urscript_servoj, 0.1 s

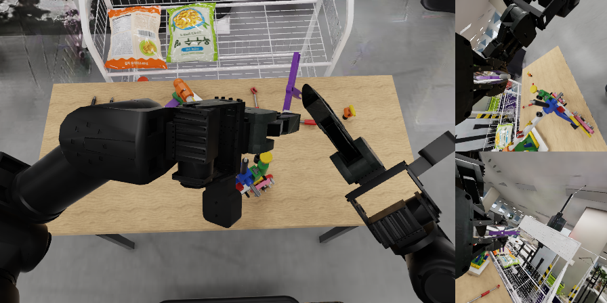R joints -5 -74 46 -141 -103 -37 -9, 470 -139 350, 89 46 6, 30 -47 -83, 22. L joints -53 26 -49 -117 -49 -36 -74, 436 -101 316, 46 -57 -68, 40 82 -41, 13. Camera 157 10 846, 38 -2 -92, -3 -100 0
servoj([-0.0922, -1.2944, 0.8095, -2.4675, -1.7961, -0.6492, -0.1611]) # right
rq_move(196) # right
servoj([-0.9261, 0.4504, -0.8563, -2.0483, -0.8563, -0.6296, -1.2938]) # left
rq_move(220) # left

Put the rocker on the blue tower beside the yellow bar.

servoj([-0.0259, -1.3650, 0.8359, -2.4150, -1.7019, -0.6983, -0.0068]) # right
rq_move(195) # right
rq_move(255) # left
